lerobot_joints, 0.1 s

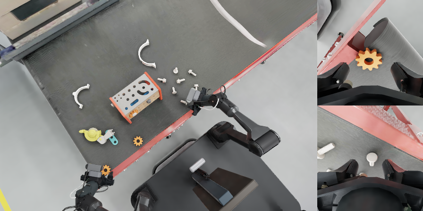R joints -6 67 -32 18 42 -46, 232 -268 61, 37 17 -91, -45 89 -2, 44. L joints 39 86 -46 -24 55 96, 246 363 43, 22 -24 -95, 75 66 1, 71. Camera 165 47 1021, 18 -15 -97, -64 -77 1
{"right_j1.pos": -6.4, "right_j2.pos": 66.5, "right_j3.pos": -32.1, "right_j4.pos": 18.4, "right_j5.pos": 41.7, "right_j6.pos": -46.5, "right_grip.pos": 51, "left_j1.pos": 38.7, "left_j2.pos": 85.9, "left_j3.pos": -46.3, "left_j4.pos": -23.7, "left_j5.pos": 54.6, "left_j6.pos": 96.5, "left_grip.pos": 83}

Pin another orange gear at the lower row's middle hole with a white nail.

{"right_j1.pos": -6.3, "right_j2.pos": 67.1, "right_j3.pos": -32.2, "right_j4.pos": 19.0, "right_j5.pos": 42.3, "right_j6.pos": -46.6, "right_grip.pos": 52, "left_j1.pos": 38.7, "left_j2.pos": 85.9, "left_j3.pos": -46.3, "left_j4.pos": -23.7, "left_j5.pos": 54.6, "left_j6.pos": 96.5, "left_grip.pos": 84}
